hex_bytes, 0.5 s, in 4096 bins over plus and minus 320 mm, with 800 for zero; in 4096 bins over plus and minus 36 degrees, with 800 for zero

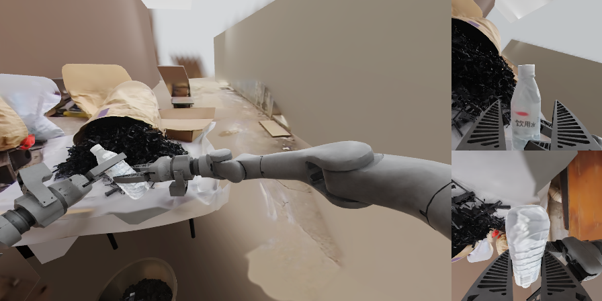R -344 349 510, -99 14 5, -7 -12 -99, 59. L -374 314 520, 31 2 95, 73 -64 -23, 101. Base. Camera 490, 0 46 89, 100 1 0

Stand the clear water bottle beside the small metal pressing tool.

8008008008008008009888097EF81581780F806590800800800
